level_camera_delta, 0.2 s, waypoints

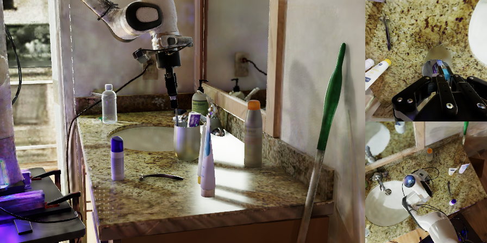R -27 279 1465, 13 97 -20, 4 20 98, 11. Camera 450, 0 22 97, 100 0 0

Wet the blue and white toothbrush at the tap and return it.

R500491502500500501489
